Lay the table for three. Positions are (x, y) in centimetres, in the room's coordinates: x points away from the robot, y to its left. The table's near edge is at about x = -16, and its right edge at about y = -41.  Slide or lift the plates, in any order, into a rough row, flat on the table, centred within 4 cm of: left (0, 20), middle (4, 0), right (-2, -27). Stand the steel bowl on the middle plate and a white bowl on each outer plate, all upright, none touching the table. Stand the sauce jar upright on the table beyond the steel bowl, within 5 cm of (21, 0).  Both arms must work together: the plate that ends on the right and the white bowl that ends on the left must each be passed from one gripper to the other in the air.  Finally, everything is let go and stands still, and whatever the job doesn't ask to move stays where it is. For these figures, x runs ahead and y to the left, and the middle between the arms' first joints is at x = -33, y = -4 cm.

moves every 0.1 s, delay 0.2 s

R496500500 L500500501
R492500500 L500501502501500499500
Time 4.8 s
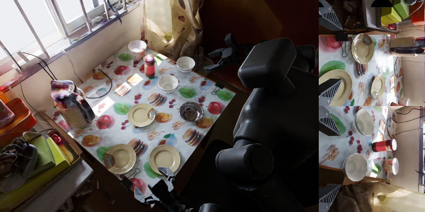C555 R559717478424559526534502594108e658702402 L486720320448559561575499566108e598675252

R479500501 L499503514504498493484e481502489
R468500502 L497506524506496487484e469512488
R475498501e489504522 L498504516503498492486
R477498501e491502521 L495501517504497493485
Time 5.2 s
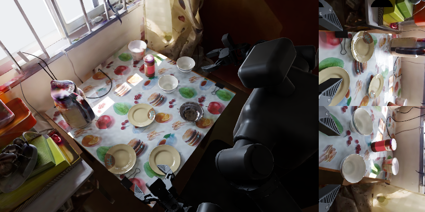C555 R554718479424560526534502594108e656703405 L486721324451561562573490568102e595676251

R476500503 L497505524506496488491
R469499500500499499500 L494504530507496488486e465529508
R468498501 L493504529507495487489e466528511
R468498502 L495507527507496486485
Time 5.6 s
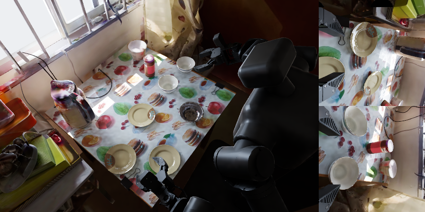C555 R544718479425560526534502594108e649705413 L485723333458563565567474570085e584686252

R468498501 L493505528508496487489
R469499501 L494505530508495487485
R469498501e478500517 L494505530508495487489e475512510
R469499501501499500500e478499517 L495505530508496486485e475503500
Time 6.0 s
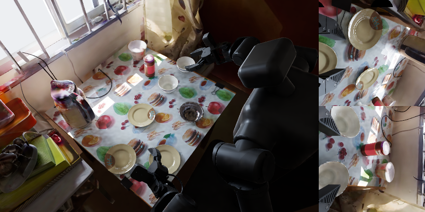C555 R532717480425561526534502594108e638707420 L484726344466565569555454570069e571697259

R470499503 L497510527506496485490
R469499501 L496509529507495486485
R468498501 L496507530508495486489
R468499501500499499500 L497507530508496485485e485507512
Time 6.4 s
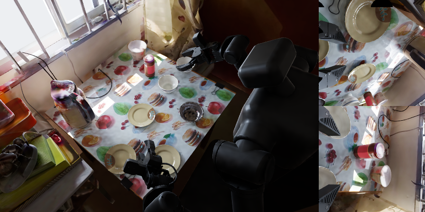C555 R520718480425561526533501594108e629707425 L482728356474563574539437567053e562701263

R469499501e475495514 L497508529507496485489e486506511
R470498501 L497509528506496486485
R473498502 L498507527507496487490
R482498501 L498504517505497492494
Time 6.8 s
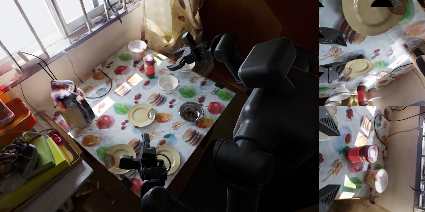C555 R508718481425561526533500594108e619706429 L480731368482559579520424562037e556705269

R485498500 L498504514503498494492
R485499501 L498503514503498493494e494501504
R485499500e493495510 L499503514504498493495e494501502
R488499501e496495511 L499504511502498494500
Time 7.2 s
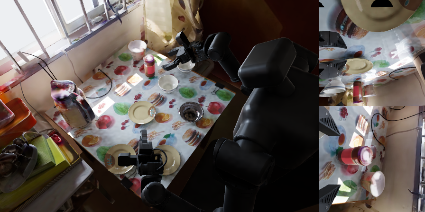C555 R501718481425561526533500595108e614704431 L479733375486555582507418556027e554707274

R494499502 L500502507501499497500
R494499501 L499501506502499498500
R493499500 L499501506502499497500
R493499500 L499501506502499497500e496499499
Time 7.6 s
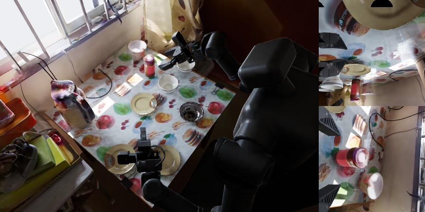C555 R497718481425561526533500595108e612703433 L479734379488554583501416554023e552708275

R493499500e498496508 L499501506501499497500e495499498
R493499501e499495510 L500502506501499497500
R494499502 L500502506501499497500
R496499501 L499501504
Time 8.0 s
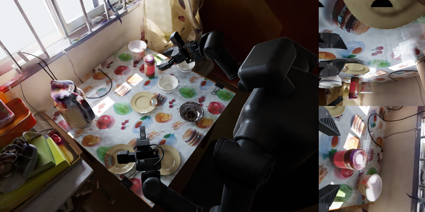C555 R495718481425561525533501595108e610702434 L479734381489552585496415552023e551708275

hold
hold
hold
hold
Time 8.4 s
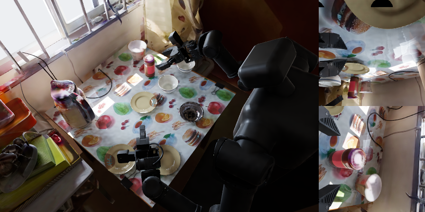C555 R494718481425561526533500595108e610702436 L479735383489552585494414551023e551708277

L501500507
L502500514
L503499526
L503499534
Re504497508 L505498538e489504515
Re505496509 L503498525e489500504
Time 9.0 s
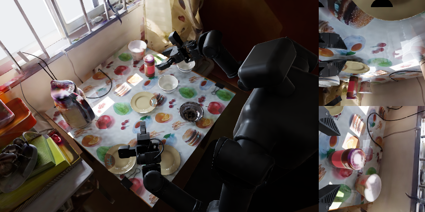C555 R493717481425561526533500595108e610701436 L479735390489552585494415552023e550710281

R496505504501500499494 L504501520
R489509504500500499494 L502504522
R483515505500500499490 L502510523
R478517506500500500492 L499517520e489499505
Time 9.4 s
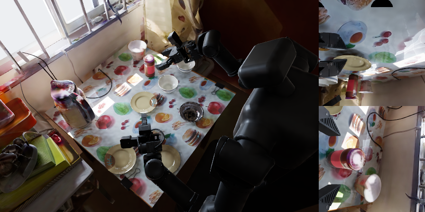C555 R492719482425561526533500595106e610700438 L480736400489552585494415552023e547711286

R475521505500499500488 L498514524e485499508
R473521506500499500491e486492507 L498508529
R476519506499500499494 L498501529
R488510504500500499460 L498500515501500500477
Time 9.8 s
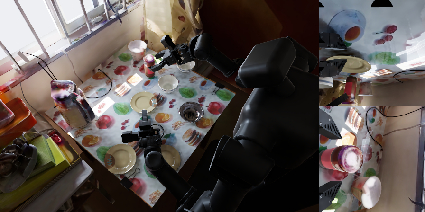C555 R483726485425561526532500595095e606699439 L479741410489552585494415552023e543711290

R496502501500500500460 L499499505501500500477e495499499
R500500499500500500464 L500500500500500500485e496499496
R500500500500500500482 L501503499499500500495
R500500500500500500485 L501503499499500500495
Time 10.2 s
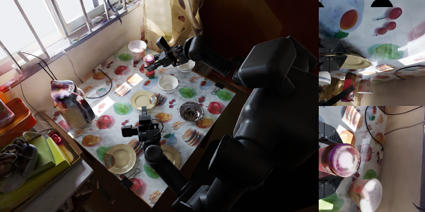C555 R478729486426562526533500595065e603697441 L479740416489550586494414550006e541711294

R500500500500500500485 L501503498499500500495
R500500500500500500485 L501503498
R500495500 L501496498
R500489500 L501489498
R500479500 L500478499
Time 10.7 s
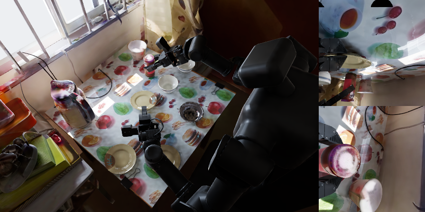C555 R478729486426562526533500595064e602697441 L479739416489551585494414550005e540711294

R498470501 L499472499e492497494
R496473502 L499475501e490496493
R496483502 L500485501
R498492500e501497505 L501495501
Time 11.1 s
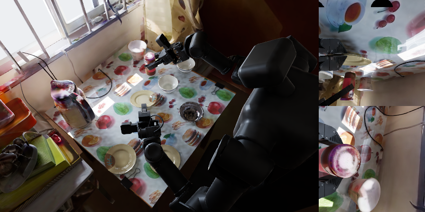C555 R479724486427563525533500595064e601696442 L479732415489552585493415552004e539711293

R498493500e502497505 L499496500
R498493502 L499497500
R498494502 L500497500
R498494502 L500498500
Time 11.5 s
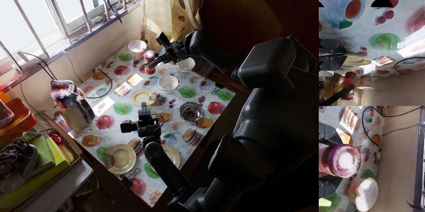C555 R479722485426563525532500595064e601695443 L479730415489552585494415552004e538710292

R498494502 L500498500
R498494501 L500498500
R497494501 L500498500
R498495501 L500498500
R498496501
R499497501
R499497501
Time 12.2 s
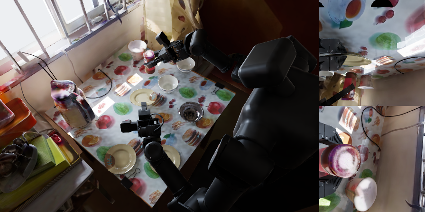C555 R479722486426562525533500595064e601695443 L479730415489552585494415552004e538710292

R499497500
R499497500
R499497500
R499497500
R499497500
R499497501
R499498501
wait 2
R499499496 L503499499
R499499493500499500490 L507499497502500500497
R496500478500497500490 L518497491504500500497
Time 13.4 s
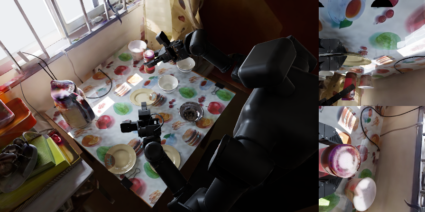C555 R478721486426562526533500595064e601695443 L479729415489552585494414551004e539710292

R495503467500495500490 L528497485505500501497
R496504472499496500490 L522498489503500500497e515498479
R497504474499497499490 L522499488503500500497e515496479
R496503469500496499490 L528495486505501501497
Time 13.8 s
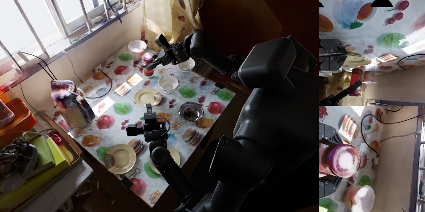C555 R476720478424561523529500596064e601696441 L486728412488546588494411546004e546710286

R493502460500495500490e501503495 L535497484505501500497
R496504471500496500490e502501499 L524499488503500500497
R496503474500496500490 L519499490503500500497
R496502470500496499490 L518497490504500500497
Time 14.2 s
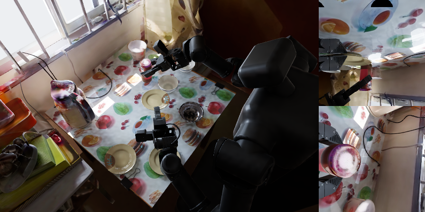C555 R474721465423561519524500597064e600697438 L497726407489540591496409540004e554709277

R494502460499495499490 L521498490503500500497
R496502470499496500490 L515499493
R496503472500496500490e501500500 L511499495502500500497
R496503468500496500490e499500500 L510498495
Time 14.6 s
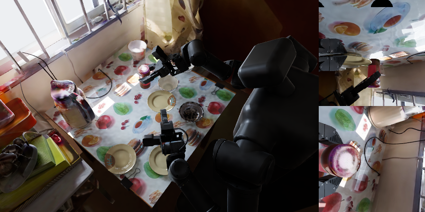C555 R472721454423562515519500598064e599698436 L504725403488536593496407536004e561707272

R494502462500495500490 L512500494502500500497
R495500473500497500490 L508499496
R495501471500496500490 L506500496
R495503468500496499490e496499498 L507499497e502496493
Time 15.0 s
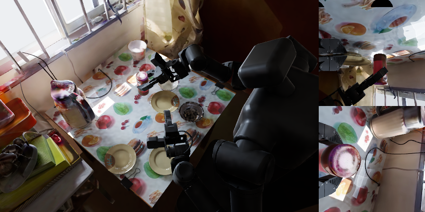C555 R471721442422561510513500599064e599699434 L508724401488533594496406533004e565705269

R494502460500495499490e494499498 L508499497501500500497e502495492
R495500474500496500490 L507500498
R497504483 L506500499501500500497
R497509484500498500490 L505500498
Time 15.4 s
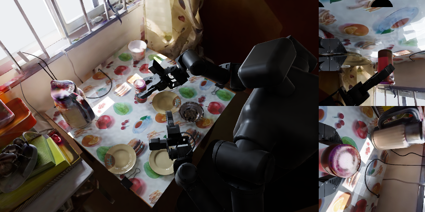C555 R469722429422562506508500600064e597699433 L510723400488532594496405532004e566703267

R499516485e503500503 L504500499
R501520491e506499506 L502500500
R501516499
R501511500
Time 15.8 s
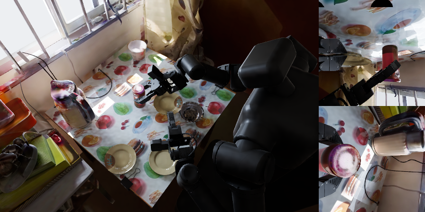C555 R468725423421561504505501600064e597699433 L512723399488531594497405531004e567703266

R501506500500499500515
R501504500500499499515
R505500500500500499531
R509499499500500499524e505497509
